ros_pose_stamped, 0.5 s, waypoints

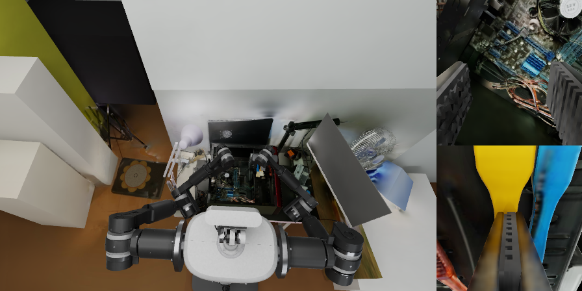R 549 -192 188, 20 0 -98, 1 100 0, 0. L 441 62 245, -4 3 -100, 58 -81 -5, 40. Camera -126 30 1492, 52 4 -85, 6 -100 -1
right_pose: {position: {x: 0.5491, y: -0.1918, z: 0.1884}, orientation: {x: 0.005, y: 0.995, z: 0.002, w: 0.103}}
right_gripper: {position: 0.0000}
left_pose: {position: {x: 0.4411, y: 0.0621, z: 0.2446}, orientation: {x: -0.952, y: -0.304, z: 0.014, w: 0.020}}
left_gripper: {position: 0.0404}

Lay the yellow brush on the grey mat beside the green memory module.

right_pose: {position: {x: 0.5488, y: -0.1921, z: 0.1875}, orientation: {x: 0.004, y: 0.994, z: -0.002, w: 0.105}}
left_pose: {position: {x: 0.4522, y: 0.0215, z: 0.2519}, orientation: {x: -0.896, y: -0.439, z: 0.060, w: -0.032}}
left_gripper: {position: 0.0399}
